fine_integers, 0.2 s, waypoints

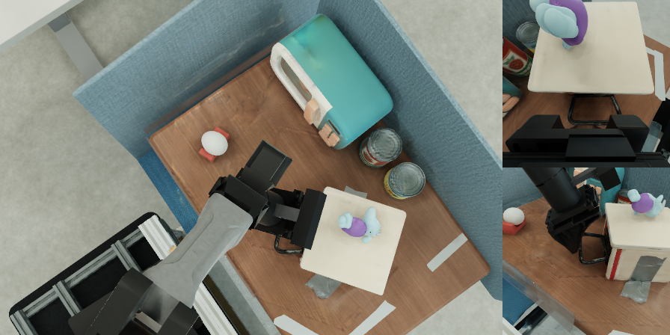R 276 47 30, 35 -42 -84, -79 -61 -2, 28. Camera 208 28 1029, 8 12 -99, 82 -57 0
27583,4724,2988,25143,-12379,7627,2779

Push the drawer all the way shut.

25370,5045,2988,24753,-12209,7501,4740
